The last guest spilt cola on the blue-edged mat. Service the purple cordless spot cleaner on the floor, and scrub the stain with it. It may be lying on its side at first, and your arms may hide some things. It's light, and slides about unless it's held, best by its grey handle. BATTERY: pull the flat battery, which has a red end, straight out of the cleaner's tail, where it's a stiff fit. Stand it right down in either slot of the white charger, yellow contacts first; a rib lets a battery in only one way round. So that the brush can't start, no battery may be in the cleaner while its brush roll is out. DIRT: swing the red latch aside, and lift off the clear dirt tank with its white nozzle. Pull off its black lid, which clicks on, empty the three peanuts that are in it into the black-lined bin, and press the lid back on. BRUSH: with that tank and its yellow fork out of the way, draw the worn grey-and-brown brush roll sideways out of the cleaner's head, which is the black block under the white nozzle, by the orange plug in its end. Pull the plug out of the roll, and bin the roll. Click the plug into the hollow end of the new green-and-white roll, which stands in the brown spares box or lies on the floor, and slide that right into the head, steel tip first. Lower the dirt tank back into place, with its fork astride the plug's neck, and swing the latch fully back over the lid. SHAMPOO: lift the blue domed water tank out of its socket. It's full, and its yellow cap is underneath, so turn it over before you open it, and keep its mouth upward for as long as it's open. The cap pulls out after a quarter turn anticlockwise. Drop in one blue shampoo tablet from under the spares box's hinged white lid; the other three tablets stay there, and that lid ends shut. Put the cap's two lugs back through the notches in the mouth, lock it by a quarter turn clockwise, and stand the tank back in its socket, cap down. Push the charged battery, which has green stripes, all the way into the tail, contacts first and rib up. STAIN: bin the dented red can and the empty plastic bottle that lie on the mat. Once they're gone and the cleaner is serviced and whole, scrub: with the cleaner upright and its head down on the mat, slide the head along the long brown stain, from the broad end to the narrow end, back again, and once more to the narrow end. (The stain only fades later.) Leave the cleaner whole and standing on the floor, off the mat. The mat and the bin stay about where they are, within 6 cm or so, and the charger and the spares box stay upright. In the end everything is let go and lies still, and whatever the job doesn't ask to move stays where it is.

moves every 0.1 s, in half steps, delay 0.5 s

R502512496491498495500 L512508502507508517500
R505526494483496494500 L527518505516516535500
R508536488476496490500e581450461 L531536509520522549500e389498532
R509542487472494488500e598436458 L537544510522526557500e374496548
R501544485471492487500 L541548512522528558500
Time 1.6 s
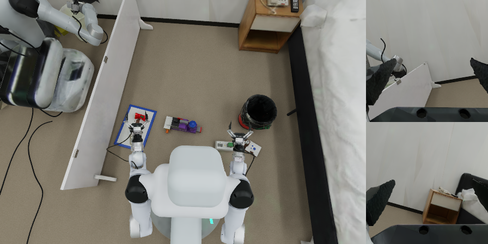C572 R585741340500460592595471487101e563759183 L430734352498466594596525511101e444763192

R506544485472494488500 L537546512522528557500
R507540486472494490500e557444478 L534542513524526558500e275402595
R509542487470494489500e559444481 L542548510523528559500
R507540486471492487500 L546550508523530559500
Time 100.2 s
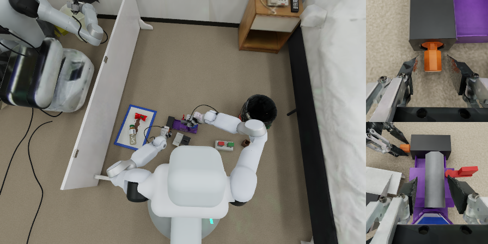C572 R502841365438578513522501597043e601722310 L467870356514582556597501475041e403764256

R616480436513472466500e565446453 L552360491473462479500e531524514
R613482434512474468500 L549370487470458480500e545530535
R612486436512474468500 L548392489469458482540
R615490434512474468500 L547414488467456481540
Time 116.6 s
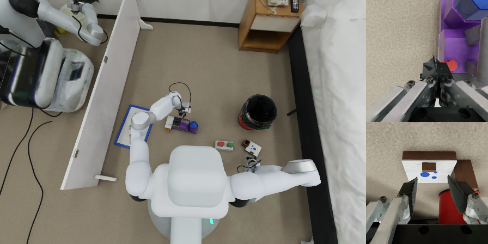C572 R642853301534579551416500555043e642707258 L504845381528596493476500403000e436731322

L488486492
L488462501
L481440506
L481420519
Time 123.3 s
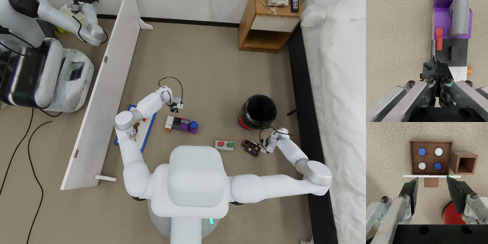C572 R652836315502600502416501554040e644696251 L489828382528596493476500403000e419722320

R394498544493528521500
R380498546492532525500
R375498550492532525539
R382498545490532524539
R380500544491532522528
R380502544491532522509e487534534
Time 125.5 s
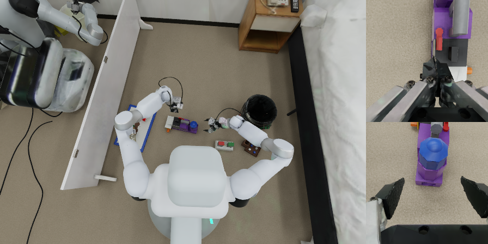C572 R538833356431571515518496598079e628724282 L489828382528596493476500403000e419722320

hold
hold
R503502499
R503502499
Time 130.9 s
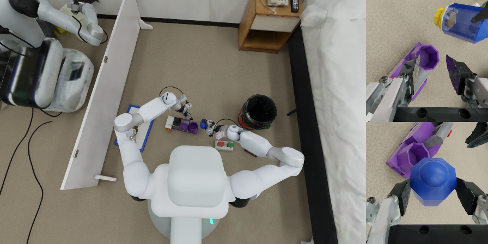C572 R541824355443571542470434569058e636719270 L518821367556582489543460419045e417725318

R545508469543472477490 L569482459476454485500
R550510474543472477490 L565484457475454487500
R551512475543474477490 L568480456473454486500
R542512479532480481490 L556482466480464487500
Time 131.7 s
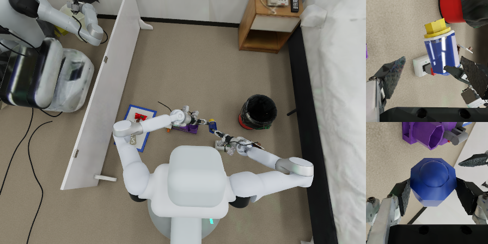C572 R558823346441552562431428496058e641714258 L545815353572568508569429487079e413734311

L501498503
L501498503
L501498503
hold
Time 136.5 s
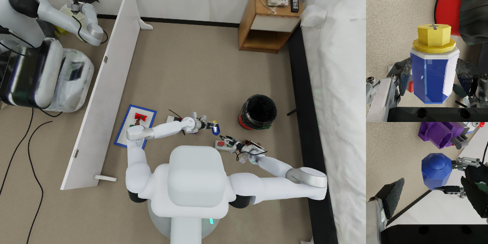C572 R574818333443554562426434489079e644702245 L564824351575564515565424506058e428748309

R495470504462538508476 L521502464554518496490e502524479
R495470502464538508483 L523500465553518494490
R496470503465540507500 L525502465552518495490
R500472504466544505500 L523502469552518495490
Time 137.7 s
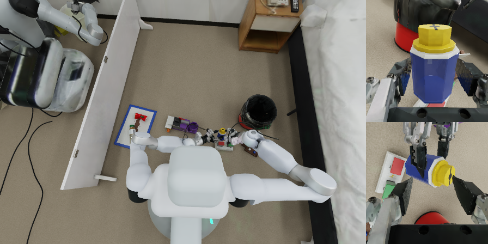C572 R578807331475592530479465591056e645697244 L577822336590523537543465417058e433756303

R534482509488532485500 L497506505
R508494511496516482500e447282642 L496504507
R523488499485530472500e401238678 L496502503
R565480496481544463500e382236662 Le492512480
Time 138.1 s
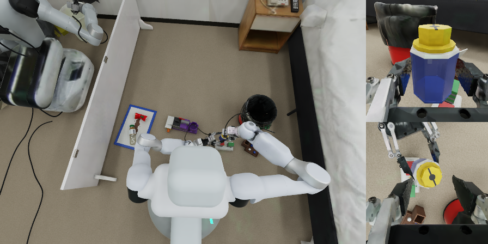C572 R578803330486598516512486598056e644701252 L581821331594508532532496405058e439759301

R606474503480552456500e368254637 Le492516476
R623474514488542458500e398318580
R595476520497526471500e440398530
R539488511501506489500
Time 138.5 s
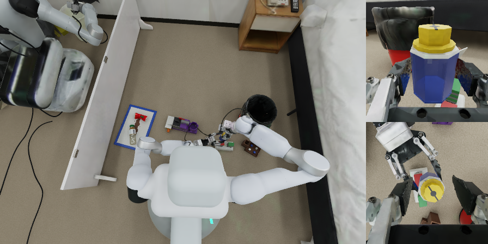C572 R568802331481598508524497597056e640691266 L581822331595506532532500405058e439763296

R505500498
hold
hold
hold
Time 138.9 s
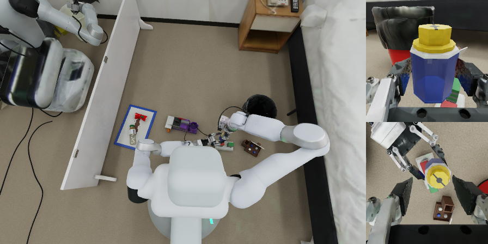C572 R576800330498600499544501590056e625662286 L581822331595506532532500405058e438764294

R502518501
R505538503499498502500
R506552501e473506540
R508554502497498501500e462502548
R510546498
R507538499
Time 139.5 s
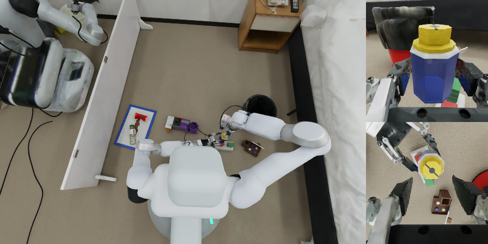C572 R579800331500600500545500589056e623659288 L581822331595506532532500405058e438764294

R502528501e468498531
R499520502e460488533
R507510504501500498460
R505504503501500498460
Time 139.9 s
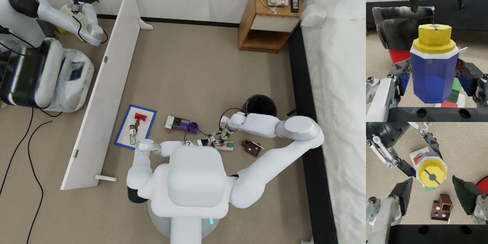C572 R579809331499600499543501590056e618661294 L581822331595506532532500405058e437764294

R501500503500500500460
R500500500500500500465
R500500500500500500465
R502500501500500500465
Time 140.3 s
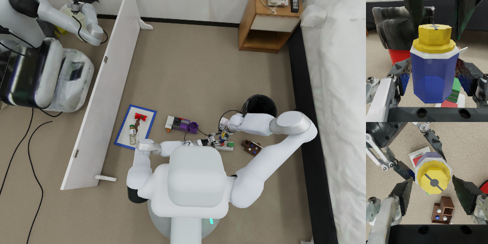C572 R579814331499600498543502590051e614661300 L581822331595506532532500405058e437764294

R502500501500478500490
R500502500500456500490
R500500500500440500490
R502500501499430502490
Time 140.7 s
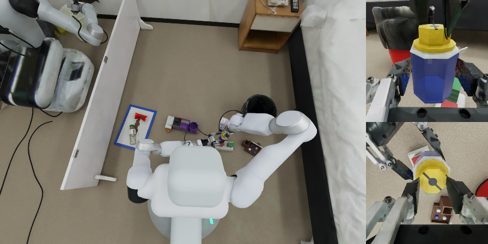C572 R580815331500600499543501590036e613661300 L581822331595506532532500405058e437764294

R503500499500426500490
R504500500500426500490
R503498499500430500490
R503498499500434500490
R503500499500434500490e483494507
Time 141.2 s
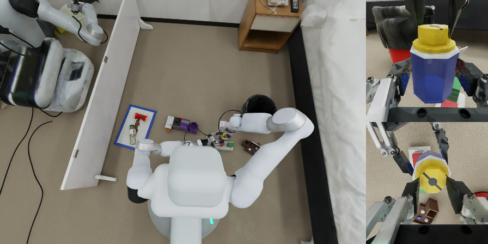C572 R579815331499600499509501600036e608658303 L581823331595507532532500405058e437764294

R503500499500436500490e488496505
R502500501500436500490
R503500499500436500490
R503500499500450500490
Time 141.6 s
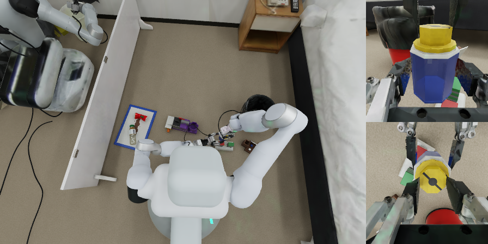C572 R580815331499600499456501590036e600655307 L581822331595506532532500405058e437764294

R503500499500464500490e503500499
R503500499500482500490e511502497
hold
R502494501
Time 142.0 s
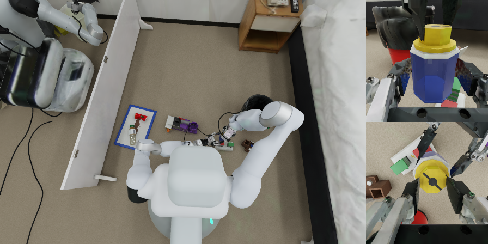C572 R580815331500600499419500558036e597654308 L581822331595507532532500405058e437765294

R502490501500502500490
R502484501500504500490
R502482501500506500490 L499504502
R500468500 L499504502
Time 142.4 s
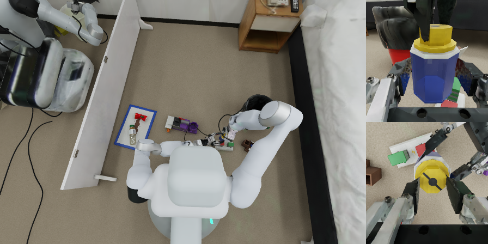C572 R580815331499600499408500539036e596653309 L581822331595506532532500405058e437765294

R500458500e520472470 L497504501
R502460501e523476469 L497506501
R497470501 L497506501
R497484501 L497506501
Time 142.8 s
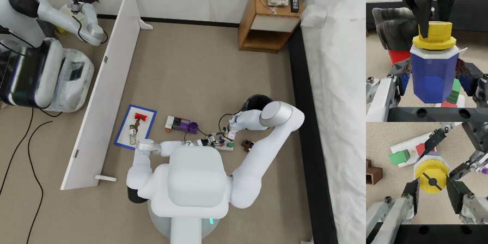C572 R580813331500600499409500541036e596651307 L581822331595506532532500405058e438764294

R498494499 L497506501
L497506501
L499504502
hold
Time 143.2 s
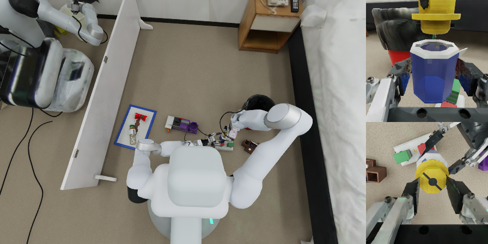C572 R580806331500600499409500542036e599647303 L581822331595506531531500405058e438764294

hold
hold
R531486480500506500490
R562472458500510500490
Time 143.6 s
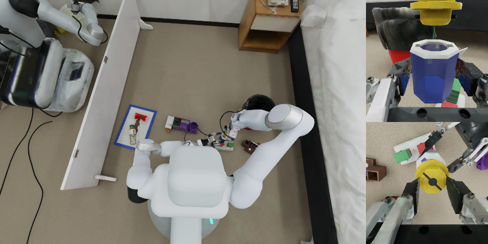C572 R580804331500600499409500542036e599645301 L581822331595506532532500405058e438764294

R591492437498514499490
R603516427500514500490e594518423
R598558429498514499490e604558439
R580590440500514500490
R570612453500510500490
R563622456498510499490e562610494
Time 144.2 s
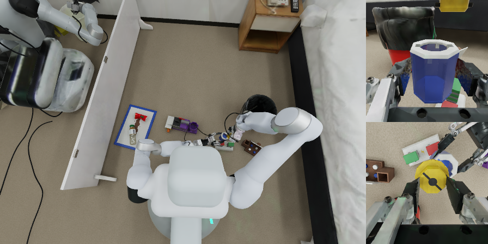C572 R588802326500600499411500546036e605644295 L581822331595506532532500405058e438765294

R555628463498508499490e557622494
R546630472500508500490
R541634476501506498490
R540638475499504497490
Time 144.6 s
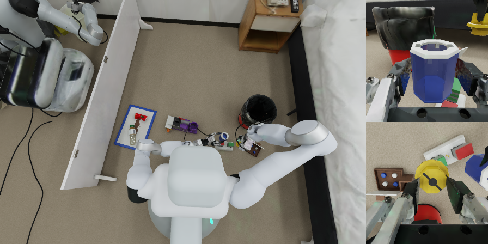C572 R606814313499600500415500553036e621654286 L581822331595506532532500405058e438765294

R531620480498504499490e496610521
R524602488e493598510
R513574496
R507552499
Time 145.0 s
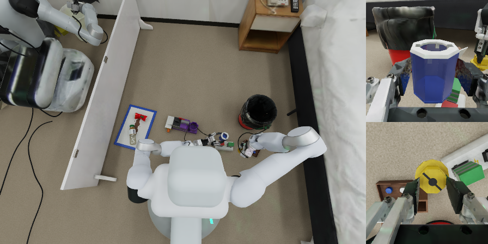C572 R616840307499600499418500557036e629677288 L581822331595506532532500405058e438765294

R504530505
R504516505
R503508504
R500504504
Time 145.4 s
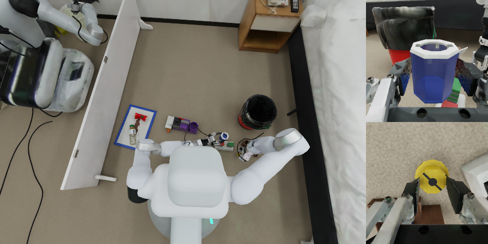C572 R620862303499600499419500559036e628696292 L581822331595506532532500405058e438765294

R500502504
R500502504
R500504504
R500504504
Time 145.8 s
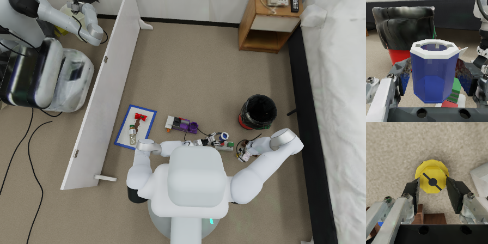C572 R621868303500600498419501559036e626702294 L581822331595506532532500405058e438765294

R500502504
R500502504
R500504504
R500504504
R500502504
R500502504
R500504504
R500504504503500499521
R500502504503500499521
R501502503500500500518
R499502502500500500506
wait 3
R500480500
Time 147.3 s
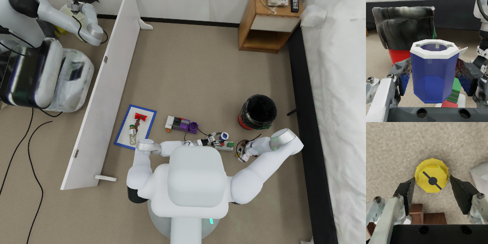C572 R621868303500600499420500559052e626703294 L581822331595506532532500405058e438765294

R500460500
R517448502
R531444505
R571458510504502497500
R599474517506502497500
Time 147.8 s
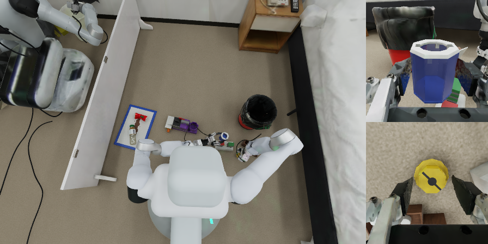C572 R621867303500600499420500559055e627702293 L581822331595506532532500405058e438765294

R620482517505502494478e527494456
R622482520506502492478e525498457
R595484520507502495485
R573488515505502496500
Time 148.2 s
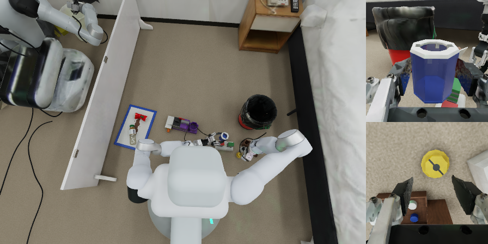C572 R626858304500600500419500559055e630694289 L581822331595506532532500405058e438765294

R539494507
R517498502
R502500496
hold
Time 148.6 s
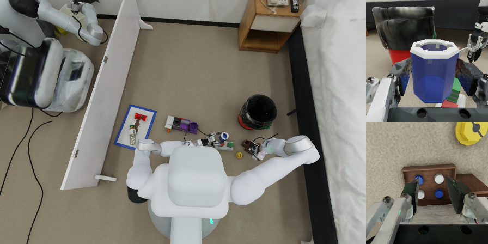C572 R647854307503600503420500560036e635692282 L581822331595506532532500405058e438765294

hold
hold
R503520499
R503538499500496500500
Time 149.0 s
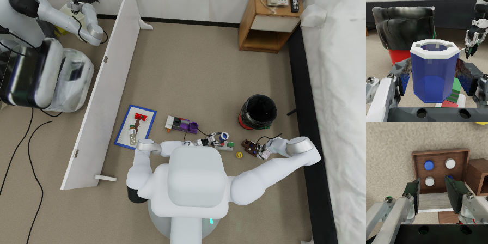C572 R653853309504600505420501561035e635693281 L581822331595506532532500405058e438765294

R504554500
R508562502500496500500
R508550502
R508536502
R504528505
R503528504
R503524504
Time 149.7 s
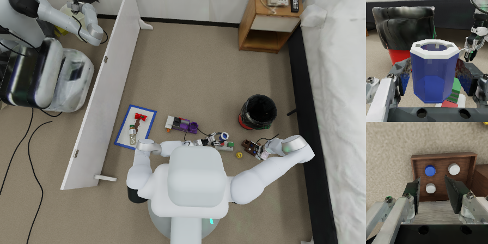C572 R653861308504600505419500559035e633699284 L581822331595506532532500405058e438765294

R501518503
R501508503500500500494e501510494
R501502503500500500494e504504493
R498502504502500501488
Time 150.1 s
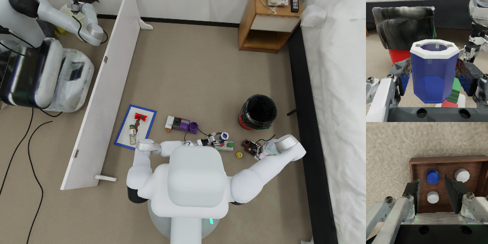C572 R654869308504600505419500558035e630707287 L581822331595506532532500405058e438765294

R495502504502500501488
R495502506502500501488
R494502508502500501488
R495502506502500501489
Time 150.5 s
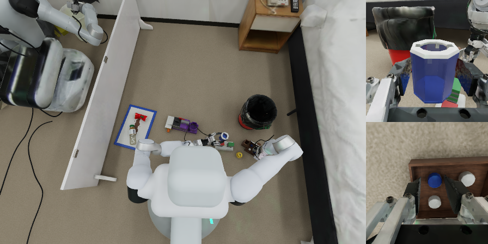C572 R655871308504600504419501558032e629710287 L581822331595506532532500405058e438765294

R495502506502500501490
R495502506502500501494
R495502506502500501494
R493484505502500501494
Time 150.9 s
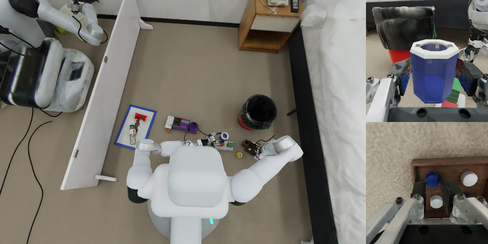C572 R656871308504600504419501558019e630710287 L581822331595506532532500405058e438765294

R492466503502500501504
R495452502
R496450498
R493438501
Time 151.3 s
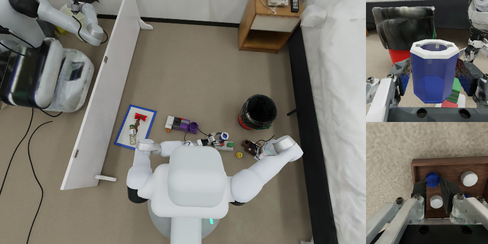C572 R656871308504600504419501558019e630710286 L581822331595506532532500405058e438765294

R494426499
R493454501
R492486503e510490480
R496500500e506502489
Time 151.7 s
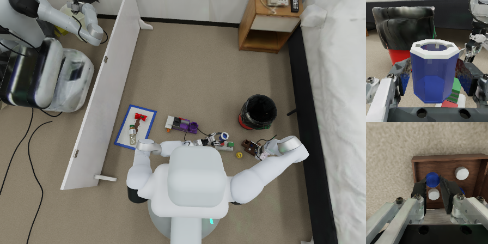C572 R655865308504600505419500558019e633703284 L581822331595506532532500405058e438765294

hold
hold
hold
hold
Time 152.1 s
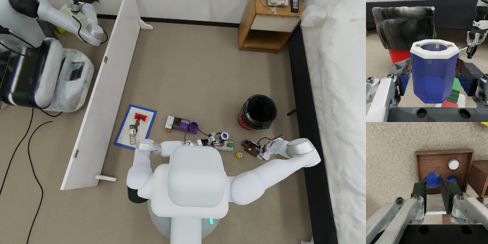C572 R655854308504600505419500558019e636693279 L581822331595506532532500405058e438765294

R469480509498498499500
R439460518
R401442534501496503500
R389434537
R381430538503496504500e508462471
R381430538503494504500e508470472
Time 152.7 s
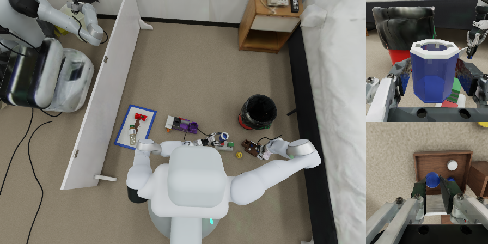C572 R654854308504600505419501558019e637692277 L581822331595506532532500405058e438765294

R380428540
R381428542501496503500
R382428540502494501500
R383428539502494501500e488478519
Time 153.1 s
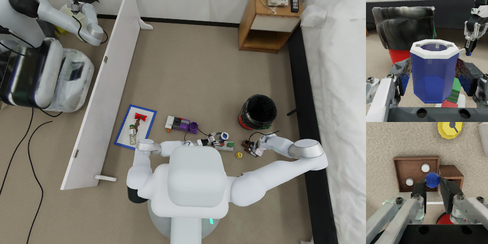C572 R637842313505600504418502557019e638684275 L581822331595506532532500405058e438765294

R384428537501494503500e486482522
R385428540503494504500
R385430540502494501500
R387430536
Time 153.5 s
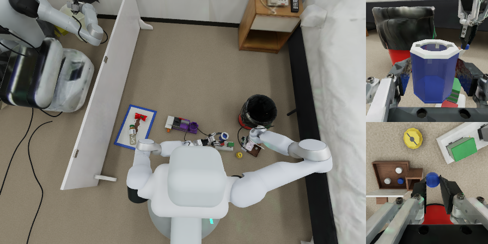C572 R615828320505600504416502555019e637678273 L581822331595506532532500405058e438765294

R426474525e477498540
R469518513e489520526
R495534497
R499524502
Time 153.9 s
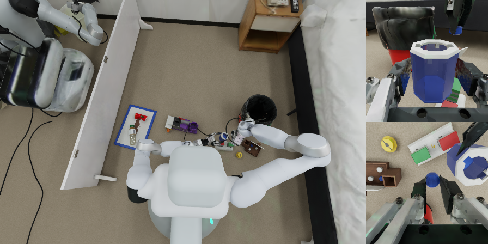C572 R592814327504600504415501553019e634674279 L581822331595506532532500405058e438765294

R502512505
R501504503
hold
hold
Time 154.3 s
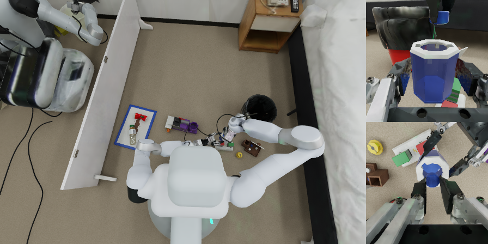C572 R580811330504600504414501551019e629673287 L581822331595506532532500405058e438765294

hold
R501504503504498502490
R501508503
R504512497504500502490
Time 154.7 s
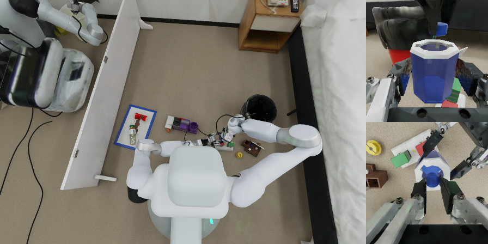C572 R580813330504600504414501551019e628674289 L581822331595506532532500405058e438765294

R503512499
R502508496501500503514
R501502498501500503512
R502500496500500500509
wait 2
